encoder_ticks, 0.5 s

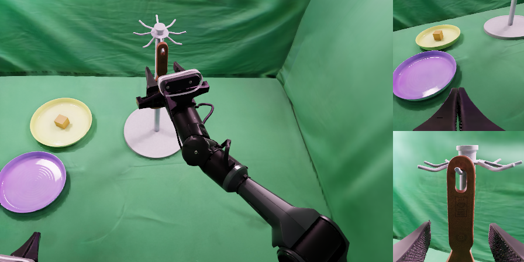R joints 37 104 -86 50 -24 -47, 490 2 347, 94 35 0, 35 -94 -3, 61. L joints -12 1 -1 13 21 -7, 171 279 130, 94 -10 -32, -16 -97 -16, 0. Camera 3 9 878, 52 -12 -84, -5 -99 11
2466,3236,1074,2617,1772,1513,61,1912,2058,2042,2195,2287,1973,0

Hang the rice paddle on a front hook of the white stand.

2525,3081,1300,2615,1682,1540,62,1912,2058,2042,2195,2287,1973,0
